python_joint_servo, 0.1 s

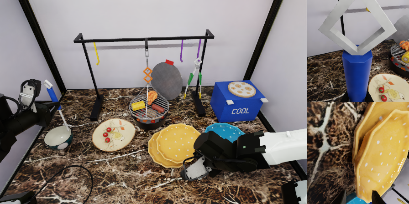R joints 67 77 37 -21 25 -65, 185 -154 75, 57 24 -79, 64 48 60, 35. L joints 10 45 32 -1 30 8, 309 366 252, 91 -35 -24, -36 -93 -1, 18. Camera -173 13 659, 76 -1 -65, -2 -100 -2
right.servo_j([1.178, 1.341, 0.653, -0.363, 0.442, -1.133])
right.gripper.move(0.035)
left.servo_j([0.179, 0.788, 0.550, -0.022, 0.519, 0.144])
left.gripper.move(0.018)

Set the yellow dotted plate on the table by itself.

right.servo_j([1.155, 1.389, 0.642, -0.294, 0.428, -1.159])
right.gripper.move(0.034)
left.gripper.move(0.011)
